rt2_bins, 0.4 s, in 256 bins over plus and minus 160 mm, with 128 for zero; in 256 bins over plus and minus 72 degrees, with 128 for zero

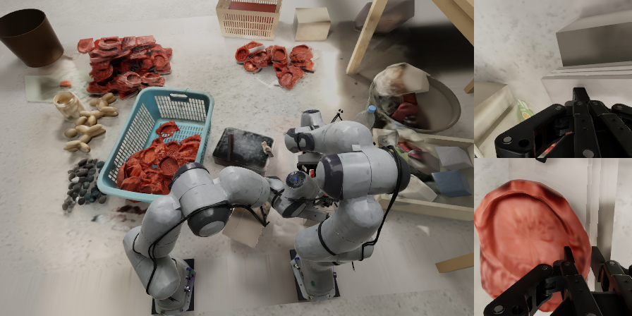R 350 -363 135, -47 -10 -88, 17 96 -20, 24. L 216 -380 139, 1 -51 -86, 42 78 -46, 0. Camera -189 11 1248, 53 -2 -85, -8 -100 -3

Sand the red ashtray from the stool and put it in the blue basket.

0 134 126 123 128 128 128 254 128 128 128 128 128 128 255
